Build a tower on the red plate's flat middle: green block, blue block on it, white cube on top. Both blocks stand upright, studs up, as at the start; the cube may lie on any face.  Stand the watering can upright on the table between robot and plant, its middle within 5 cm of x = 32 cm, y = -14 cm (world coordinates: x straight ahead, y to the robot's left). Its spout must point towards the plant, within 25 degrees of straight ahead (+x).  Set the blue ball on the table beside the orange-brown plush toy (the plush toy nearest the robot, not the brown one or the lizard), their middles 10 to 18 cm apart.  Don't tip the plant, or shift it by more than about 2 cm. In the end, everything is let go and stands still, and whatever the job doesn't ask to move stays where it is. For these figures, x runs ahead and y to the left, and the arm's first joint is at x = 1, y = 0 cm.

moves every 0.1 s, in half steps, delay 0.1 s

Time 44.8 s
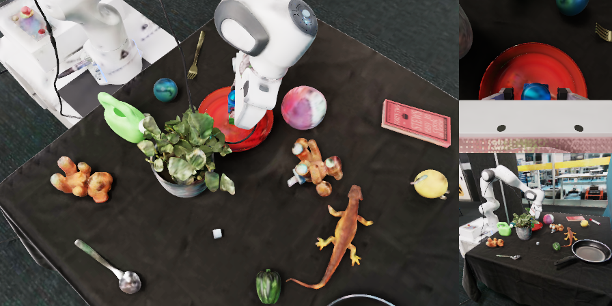C563 R502666370459591500499500400057e434562425

R504506499
R504506499
R504480499
R503456497
R506406490
R505360482
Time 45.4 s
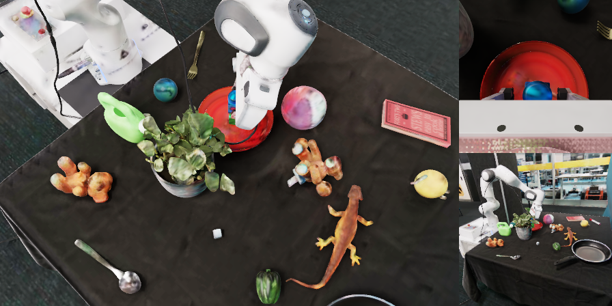C563 R503666369459591500499499400057e433562425

R509336456494506493500
R513334434486508485500
R518362398470520475483
R521392370457530470483
R521424355450542474491
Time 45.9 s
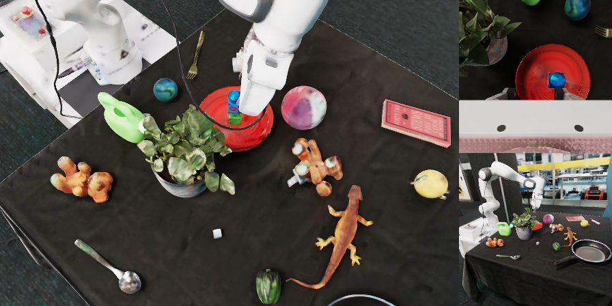C563 R507640358468595493491490401046e429560427

R523444355449550479500
R524462361456556489500
R529474362462560496500
R526490358471566502500
R521504355481572505500
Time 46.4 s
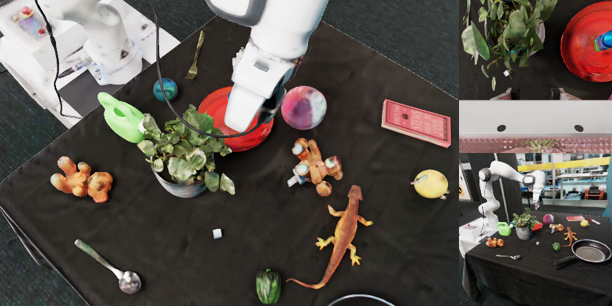C563 R510631334475594476456467416041e432562422

R504520356494582508500
R494530357505590509500
R485548361519600501500
R482564366531608492500
R472592375546614479500
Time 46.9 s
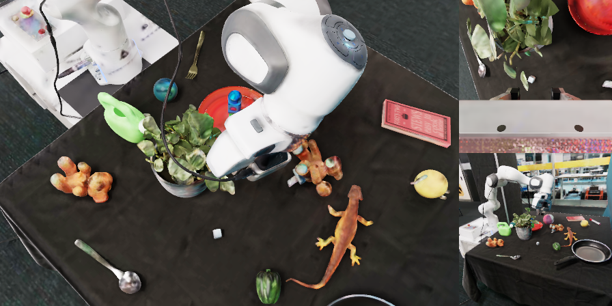C563 R508636312464593492420465452041e445576404

R462616382555618466500
R454632407557594458500
R447636434556568454500
R455614471545542459500
R468586498534528466500
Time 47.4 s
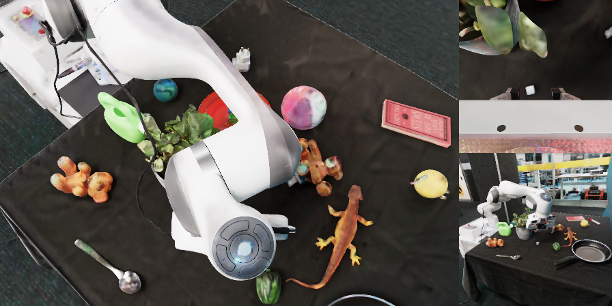C563 R498661295494592539400493502041e446602379

R487552512519516478500
R495534520511506487500
R501512520506500492500
R501496518504500493500
R499486513502500493500
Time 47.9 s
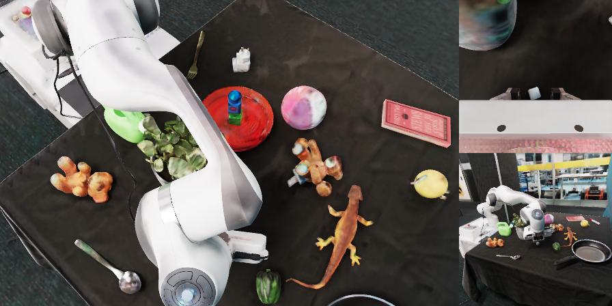C563 R495674294507587549401501511041e441605374

R496482509502500493500
R496482509502498493500
R498484509502498493500
R498488507503498495500
R497492505
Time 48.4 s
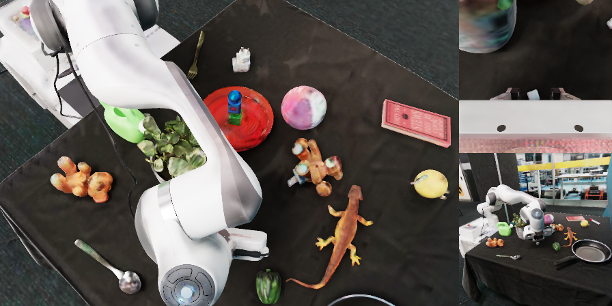C563 R495673295508587549401502511041e441604375

R496496501
hold
hold
hold
hold
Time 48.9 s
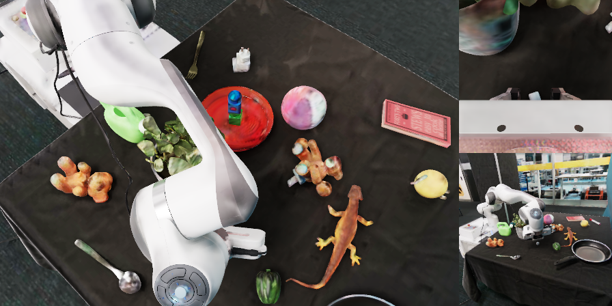C563 R494672296509586550401504511041e440603375

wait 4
R500522500
R500542500
R502558499
R501568498
R503560497
R503550497
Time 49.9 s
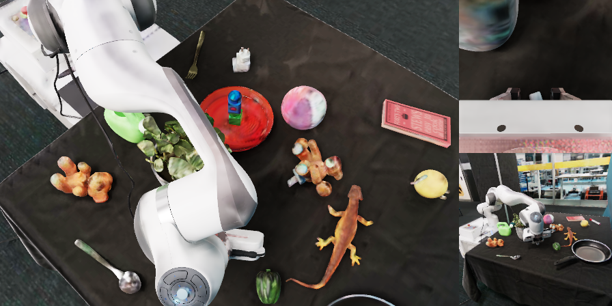C563 R494679296509586551401504511041e440604374

R505536496
R505526496
R505518496
R505512496
R505510496
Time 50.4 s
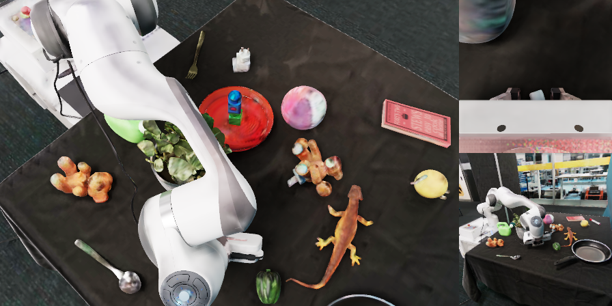C563 R494684296509586551401504511041e440606374

R505510496
R505510496
R505510496
R506508498
R504506499
R502504499
R499504498
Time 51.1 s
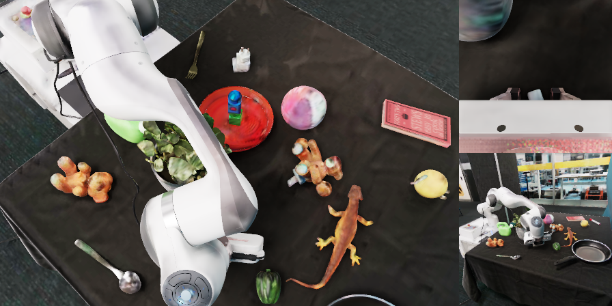C563 R495684296509586550401504511041e441606374

R499504498
R499504498
R499504498
R499504498
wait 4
R499506498
R499506498
R499506498498500501460
R499506498498500501460
R500506500500500500475
R499506502500500500481
R499506502500500500481
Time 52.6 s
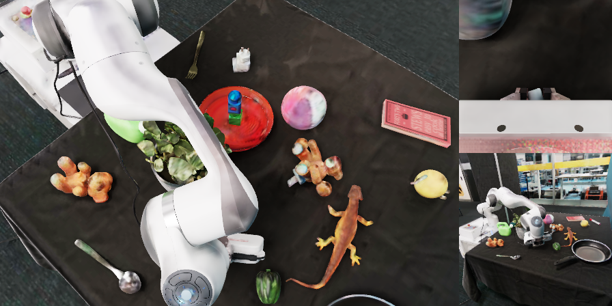C563 R495684295509586550401504511020e441606374

R499506502500500500481
R499498502
R501490502
R501474502
R501458502
R502430499
R503402497497500503490
R517360495484490511490
R529330494472478518490
R543308507455452525490
R555300520446432529490
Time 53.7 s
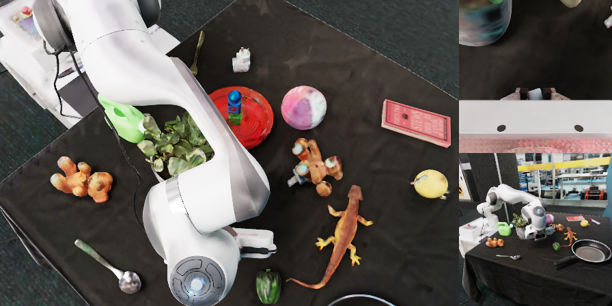C563 R499670293505591542400504503020e443602377

R555316558444414523490
R548332586447406519490
R528364612458404512490
R507388633469404508490
R485416649483408507490
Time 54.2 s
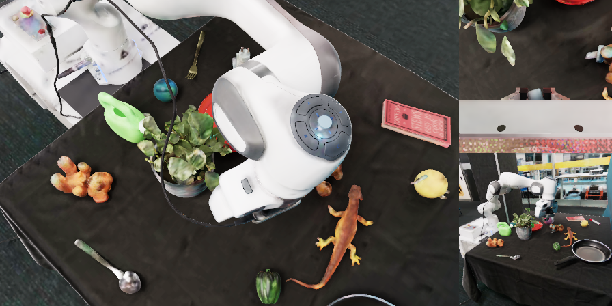C563 R516641303484599504414488451020e448585394

R473434659492410508490
R458458667501414512490
R451474671509418516490
R439492674515422525490
R434502676519426532490
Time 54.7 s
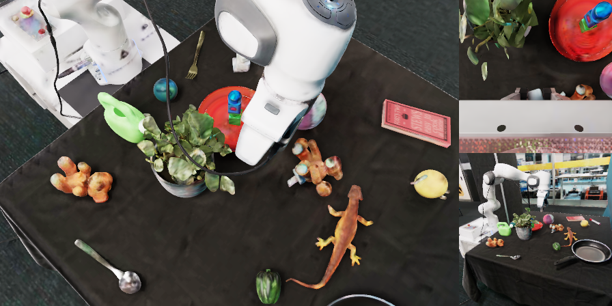C563 R517633331483598496455489412020e438567413

R424510678522432544490
R420512679524438551490
R428522648517450549490
R436530617512462542490
R449546566504476530490
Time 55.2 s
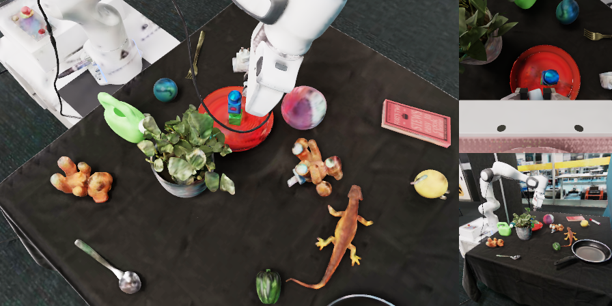C563 R508641363461592504494502400020e433562424

R458556530500488523490
R468548505496494516490
R481542491492496508490
R488530487491496506490
R490518486491498505490
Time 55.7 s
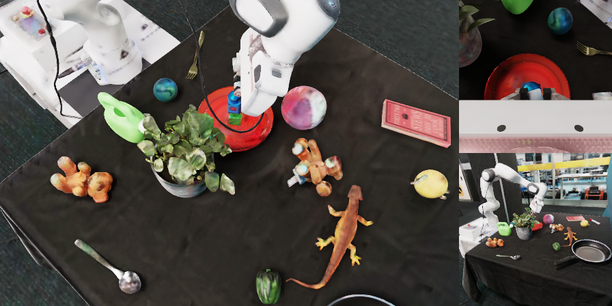C563 R504653371451587505501506400019e434562425

R491506488491498505490
R491500488489500505490
R489496489489500505490
R489496489491500505490
R489496489491500505490
R489494489491500505490
R489494489491500505490
R489494489491500505490
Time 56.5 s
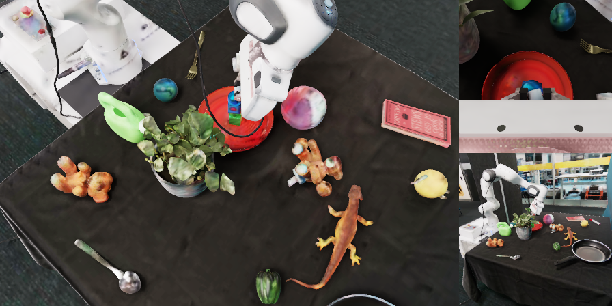C563 R504656371451587505502506400019e435563424

R491496490490500503490
R493496496492502502490
R496496499
R497498503
R497498503
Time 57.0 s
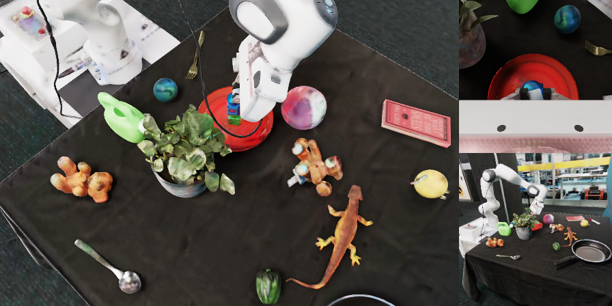C563 R503656369450586501502502400019e435563424

R497498503
R497496503
R496496501
hold
hold
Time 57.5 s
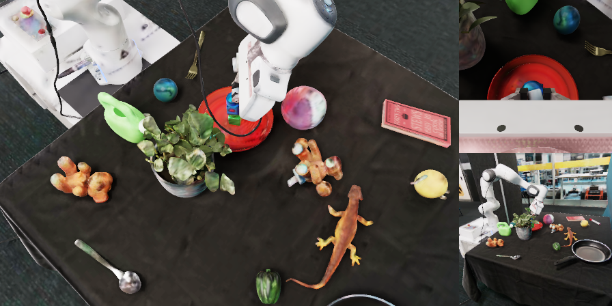C563 R503656369449586501502502400019e435563424

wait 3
R504500501
R505502503
R507504504
R508504508
R508504508
R509504510
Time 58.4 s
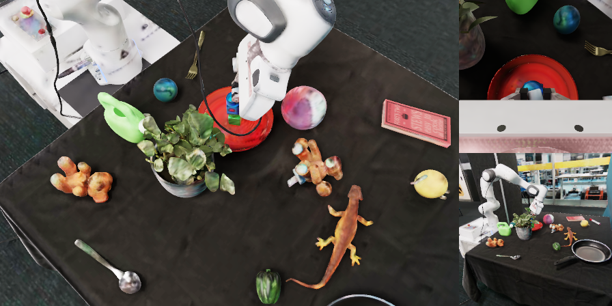C563 R503656370450586501502502400019e435562424

R508504508
R508504506
R507500504
R505494505
R505490503
R505484503
R502484501
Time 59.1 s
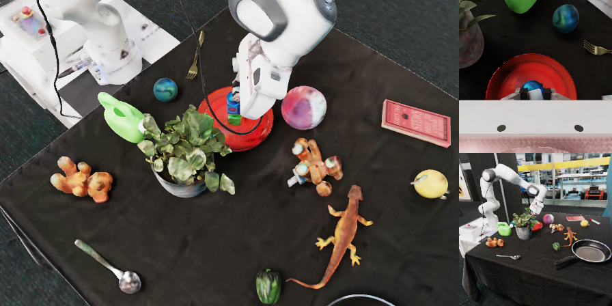C563 R503656370450586500502502400019e435562424

R502484499
R497486497
R495488495
R495490495
R495490495
R495490497
R495490497
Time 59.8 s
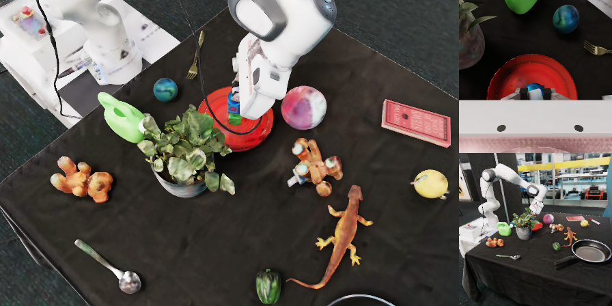C563 R503656370450587500502501400019e434562425

R495490497
R495490497
R496492499
R498494501
R501496502
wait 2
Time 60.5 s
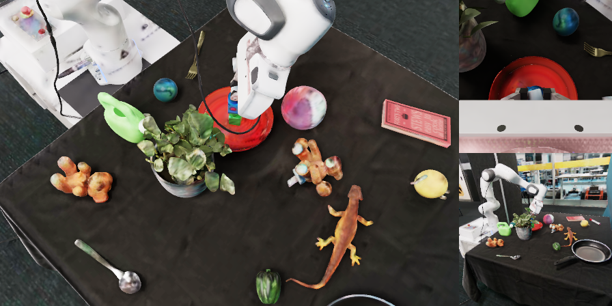C563 R502655369450586500501501400019e434562425

hold
hold
hold
hold
hold
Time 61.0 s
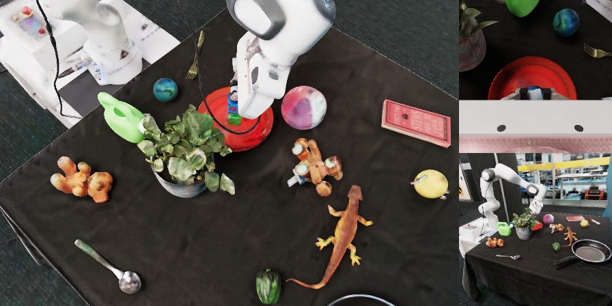C563 R502655370450586500502502400019e434562425

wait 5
R502506499
R502510499
R502512499
R502514499
R502516499
R502518499
R502518499
R504516499
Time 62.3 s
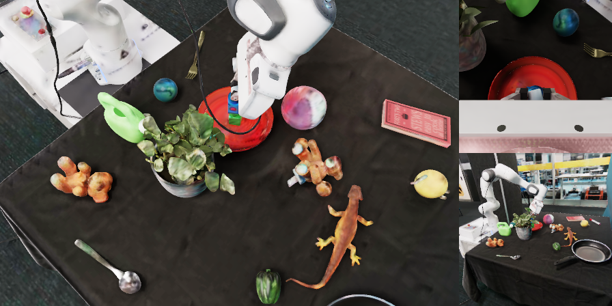C563 R502655370449586501502502400019e434562425

R504514499
R504512499
R504512499501500498524
R504512499501500498524
R504512499499500498518
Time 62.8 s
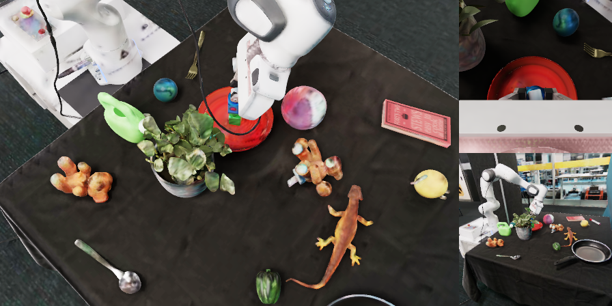C563 R502656370449586501502502400031e434562424

R504510499
R502506501
hold
hold
R499476502
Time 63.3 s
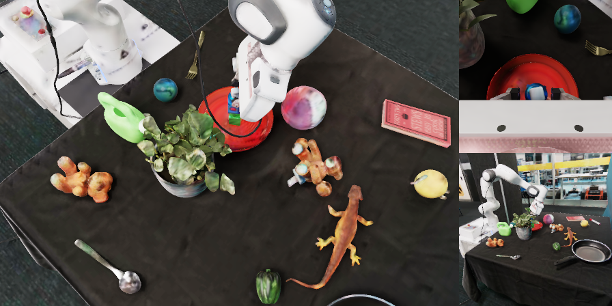C563 R503657369450586501502502400041e435562424

R499454502
R486426508499498498500
R469400515501496498500
R436402530502476485500
R408416542505458472500
R384454552507440459539
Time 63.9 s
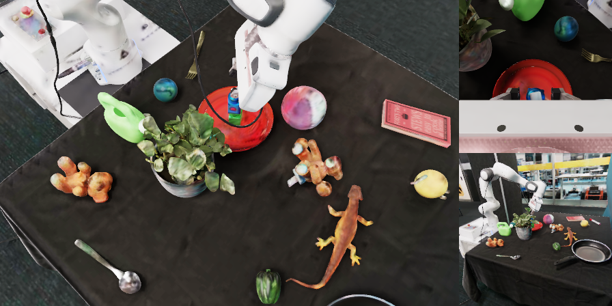C563 R501647370453588498509503400041e428560429

R367488559510430452539
R363518562515424448524
R370536562519422447506
R382548561526420450500
R392554560528420451500
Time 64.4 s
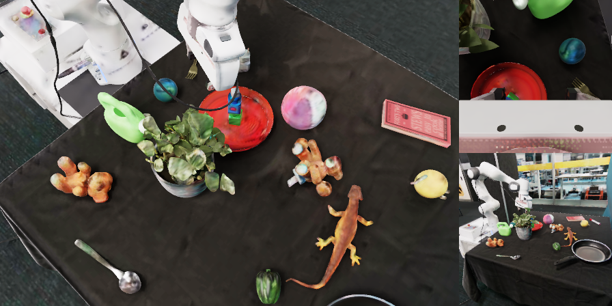C563 R482646376483598494553504415079e402557448

R400564560534422456500
R407570561535426460500
R422568554529442469500
R435562549523456477500
R455546539512474484500
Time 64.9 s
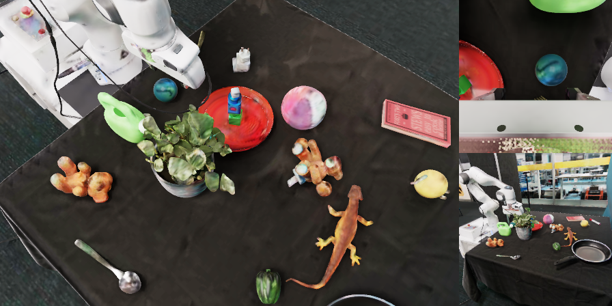C563 R463660384505599515585503448079e382561452

R469534531506486490500
R483516523500492494500
R492504515496496495500
R496494509496498495500
R498490507496498495500
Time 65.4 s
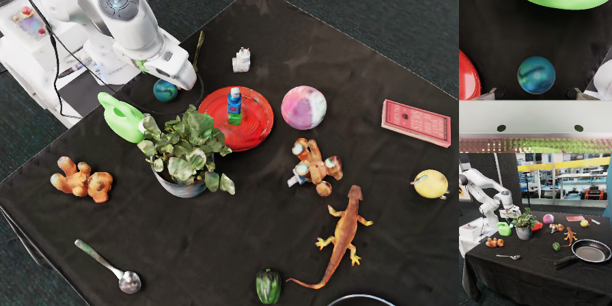C563 R458667388507598520589502455079e378563452

R496490507
R496490507
R495492505
R495494505
R494498502
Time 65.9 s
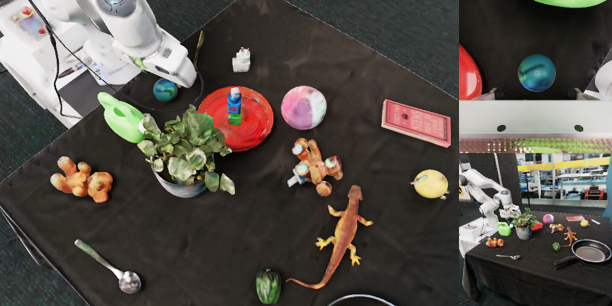C563 R458666389509598519590500456079e376564453

R496500499
R495502497
R496502495
R497502497
hold
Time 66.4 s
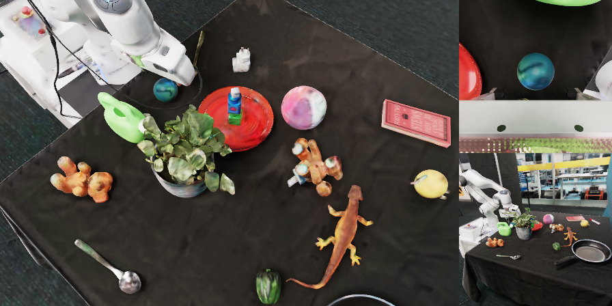C563 R458665389511598519590499456079e375564455

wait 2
R499522498
R499542498
R499564496
R500580494
R500576492
R502568491
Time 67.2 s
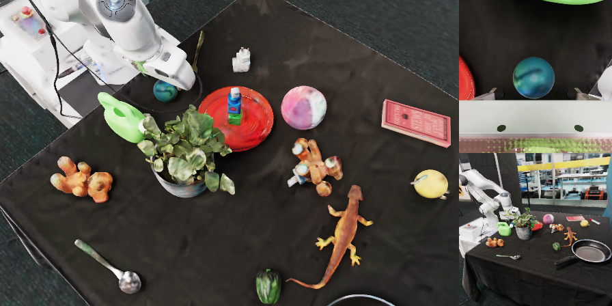C563 R457672390510598518590499456079e378563453

R504550493
R509536494
R512522497
R512514497
R512510499
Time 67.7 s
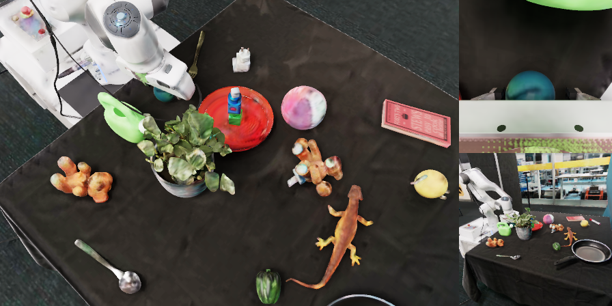C563 R456680389508598518590501456079e384560448

R512508499
R512508499
R512508499
R510508499
R508506498
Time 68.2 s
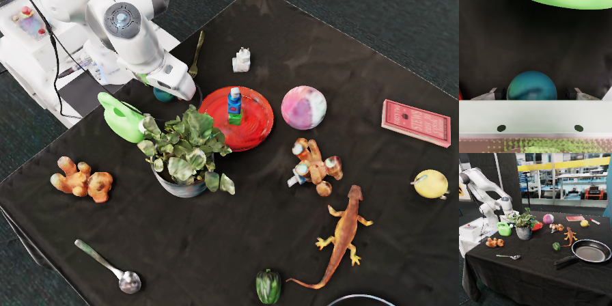C563 R456680389509598518590500456079e385560447

R506504498502502501460
R503500497501500502460
R503496495500500500460
R501496498500500500460
R501496498500500500460
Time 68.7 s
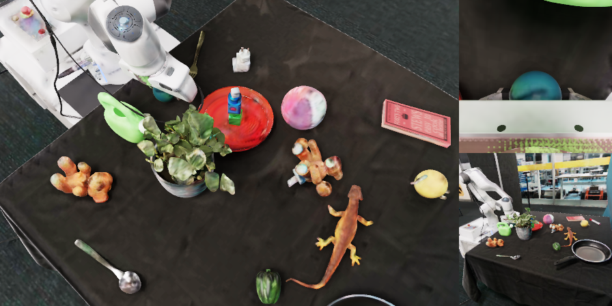C563 R457681389509598519590500456062e386559445

R500498500500500500460
R500472500
R499446502
R477402492
R452362482498504501490
R416336465496508499490
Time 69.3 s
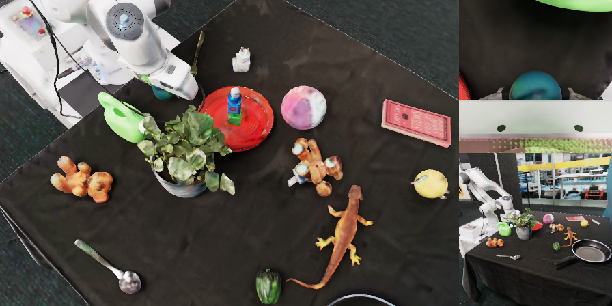C563 R458675387508597521590502457062e383561447

R386324452491512498490
R359340439489514499490
R344360430490516501490
R332406415492516502490
R328444402495516504490
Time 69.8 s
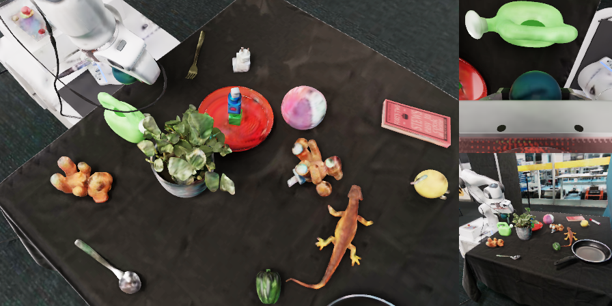C563 R440647376512597520587499451062e371568463

R341508396496514507490
R357556394499514511490
R389614410501512512490
R415654424500510515490
R445658451500506516490
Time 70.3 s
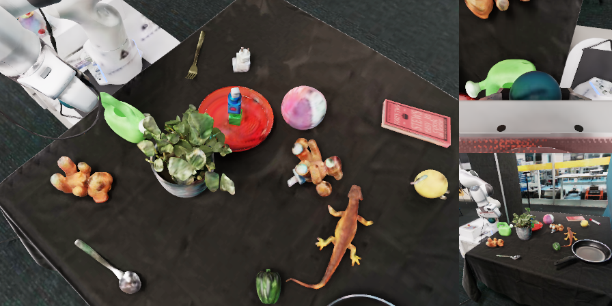C563 R415650359519597517581494442062e372567460

R467648476500500516490
R483616492500498515490
R490588501499496511490
R492560502500498506490
R493544504
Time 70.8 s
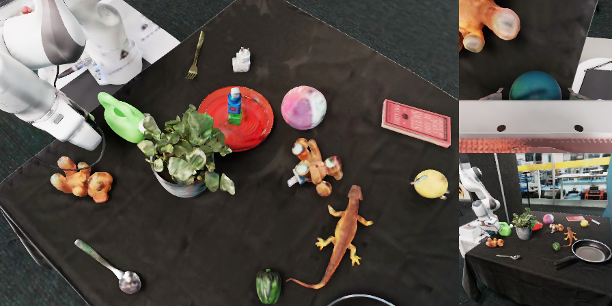C563 R410674353513598517580500441062e382560444

R495532505
R498526507
R500518508
R500512508
R502508508
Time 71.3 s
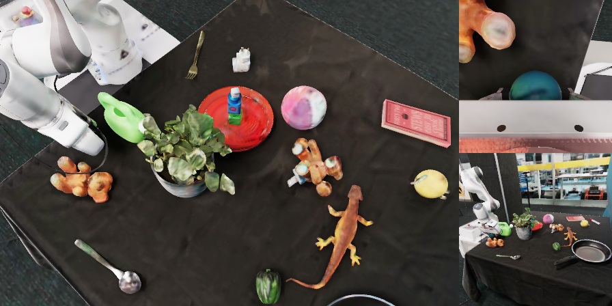C563 R409678353511598517581501441062e385560440

R502508506
R502508506
R502508508
R502506508
R502504506
hold
